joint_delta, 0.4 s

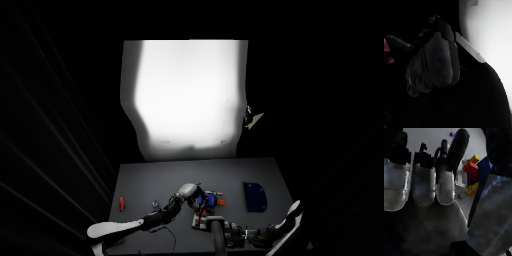R joints -81 -59 49 -31 48 109, 237 -71 177, 50 73 47, 13 -60 79, 23, tips 30 100 75, 33 50 79, 25 75 10, 40 75 -2, 55 74 -17. L joints 30 -53 37 -43 -29 68, 354 -10 216, -28 -94 -17, 95 -30 9, 6, tips 36 -89 66, 34 -55 68, 16 -73 11, 31 -72 -3, 44 -72 -18. Camera -56 55 1193, 70 -2 -71, -4 -100 -2

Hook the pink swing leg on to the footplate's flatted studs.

R489355525586585489506t500499500i500500500 L500500500500499500494t500500500
